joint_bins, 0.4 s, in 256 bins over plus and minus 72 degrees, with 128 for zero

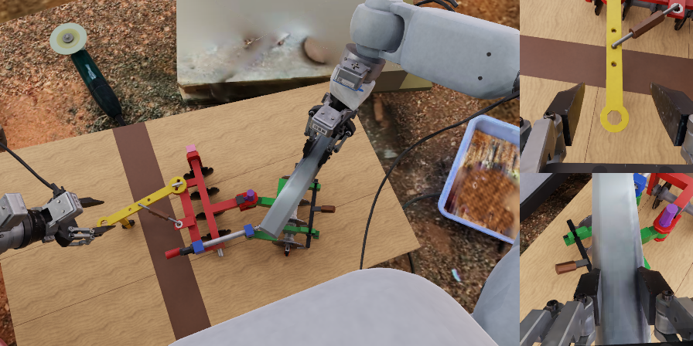R joints 11 36 -70 79 29 24 -77, 369 -201 305, -39 50 -77, 79 61 -1, 28. L joints -25 -27 100 -88 -50 -6 38, 426 219 263, 10 -63 -77, -99 -16 0, 56. Camera 101 9 1213, 30 -11 -95, -35 -94 0

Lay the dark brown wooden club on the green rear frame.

128 140 121 126 122 139 127 0 128 128 128 128 128 128 128 142
